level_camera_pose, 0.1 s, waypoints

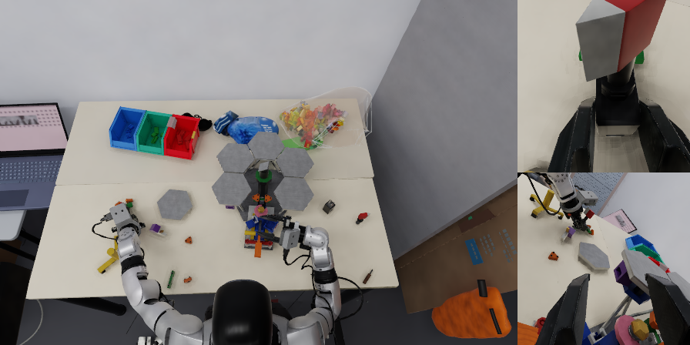R 21 911 313, -97 5 25, 17 -57 80, 42. L -433 1076 393, -36 65 67, 89 3 45, 26. Camera 1102, 1 88 47, 100 -1 0
R505728328403505525517443580042 L392769348464565567589503545026

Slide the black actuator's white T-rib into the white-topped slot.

R508726324404482523529434569043 L392769348464565567589502545000
